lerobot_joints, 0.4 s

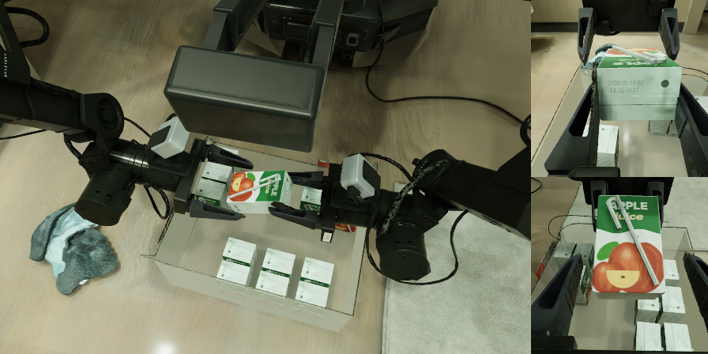R joints 23 93 -48 -38 57 -80, 280 -58 251, -2 99 -17, 100 2 0, 80. L joints -30 105 -51 -58 -58 69, 274 3 249, 3 -100 -3, -100 -3 2, 50. Camera 556 42 768, -50 -11 -86, -21 98 0
{"right_j1.pos": 23.0, "right_j2.pos": 93.2, "right_j3.pos": -48.1, "right_j4.pos": -38.4, "right_j5.pos": 57.5, "right_j6.pos": -79.7, "right_grip.pos": 79, "left_j1.pos": -30.3, "left_j2.pos": 105.4, "left_j3.pos": -50.8, "left_j4.pos": -58.2, "left_j5.pos": -58.3, "left_j6.pos": 69.1, "left_grip.pos": 50}

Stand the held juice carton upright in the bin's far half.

{"right_j1.pos": 9.1, "right_j2.pos": 80.4, "right_j3.pos": -44.4, "right_j4.pos": -22.7, "right_j5.pos": 65.1, "right_j6.pos": -86.8, "right_grip.pos": 80, "left_j1.pos": -37.2, "left_j2.pos": 102.8, "left_j3.pos": -44.5, "left_j4.pos": -61.3, "left_j5.pos": -33.7, "left_j6.pos": 56.5, "left_grip.pos": 35}
